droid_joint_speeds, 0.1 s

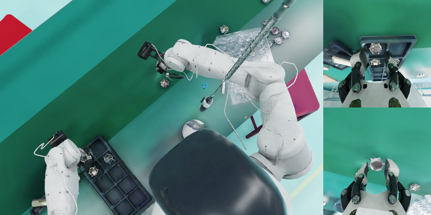R joints -42 -51 30 -70 -33 7 53, 504 -261 34, 33 12 -94, 34 -94 0, 46. L joints 42 -54 -28 -75 25 30 -71, 414 251 42, 0 -1 -100, -2 -100 1, 46. Camera 184 14 1335, 13 -11 -98, -66 -75 0

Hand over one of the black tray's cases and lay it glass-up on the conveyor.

[-0.01, -0.01, -0.01, 0.02, -0.01, 0.00, -0.03, 1.00, 0.02, -0.06, 0.01, 0.09, 0.01, -0.03, 0.06, 0.65]
